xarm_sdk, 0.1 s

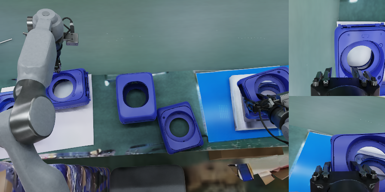R 457 -442 140, 61 7 -79, 23 -97 9, 47. L 638 367 139, -2 24 -97, -100 -9 -1, 48. Camera 182 14 1045, 32 -2 -95, -5 -100 0
right.set_servo_cartesian([457.5, -442.3, 140.5, 173.3, -37.4, 17.3])
right.set_gripper_position(457)
left.set_servo_cartesian([638.1, 367.4, 138.5, -179.7, 13.7, -84.7])
left.set_gripper_position(466)

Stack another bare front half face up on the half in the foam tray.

right.set_servo_cartesian([464.3, -464.1, 142.5, 175.6, -38.4, 10.9])
right.set_gripper_position(31)
left.set_servo_cartesian([638.2, 367.3, 138.7, -179.6, 13.7, -84.7])
left.set_gripper_position(469)
